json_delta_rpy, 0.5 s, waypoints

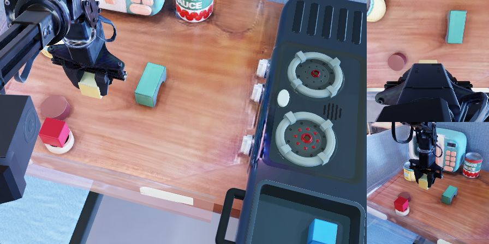R 309 70 99, 2 0 -100, 1 -100 0, 29. Camera 8 -146 611, 47 14 -87, 28 -96 0

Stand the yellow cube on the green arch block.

{"arm": {"position": {"x": 49.2, "y": -43.3, "z": -13.9}, "rotation": {"roll": 0.1, "pitch": 0.6, "yaw": -1.7}, "grip": 0.00}}
